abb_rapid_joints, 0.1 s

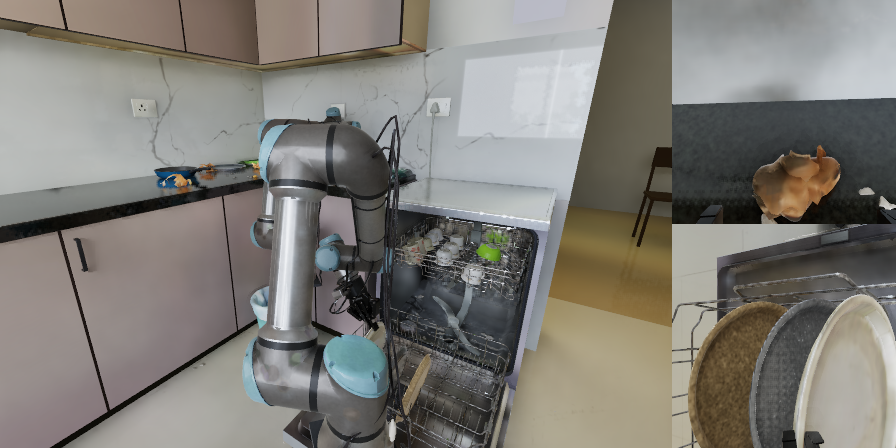R joints 154 -69 123 -129 -120 28, 185 -11 488, 35 -42 -83, -53 64 -55, 7. L joints 137 -77 75 -116 -89 189, 376 995 895, 30 36 -88, 64 -77 -9, 87. Camera -158 -838 1115, 24 92 -30, 97 -26 0
T_ROB_R: MoveAbsJ [153.9,-69.1,123.1,-128.7,-120.2,28.3], vmax, fine, tool0;
T_ROB_R: g_MoveTo 7.0;
T_ROB_L: MoveAbsJ [137.1,-77.1,75.1,-116.3,-88.7,189.0], vmax, fine, tool0;
T_ROB_L: g_MoveTo 87.3;

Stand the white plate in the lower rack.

T_ROB_R: MoveAbsJ [154.6,-62.9,123.5,-135.0,-120.3,28.8], vmax, fine, tool0;
T_ROB_R: g_MoveTo 0.1;
T_ROB_L: MoveAbsJ [137.1,-73.7,74.9,-119.4,-88.7,189.0], vmax, fine, tool0;
T_ROB_L: g_MoveTo 87.6;
